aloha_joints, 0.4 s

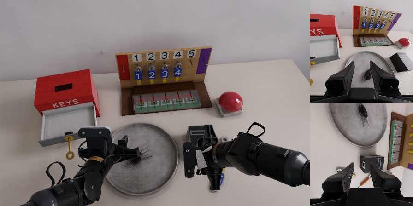R joints 32 82 -42 -13 32 -40, 256 -139 104, 38 15 -91, 92 -7 37, 44. L joints -44 91 -32 -51 -25 21, 327 101 127, 79 -26 -56, -20 -96 18, 44. Camera 14 24 698, 61 -7 -79, -12 -99 0
[-0.767, 1.588, -0.565, -0.898, -0.428, 0.363, 0.44, 0.550, 1.432, -0.725, -0.221, 0.562, -0.705, 0.45]

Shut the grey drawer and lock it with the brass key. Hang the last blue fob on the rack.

[-0.658, 1.449, -0.336, -1.166, -0.661, 0.617, 0.45, 0.813, 1.512, -0.609, -0.569, 0.774, -0.851, 0.45]
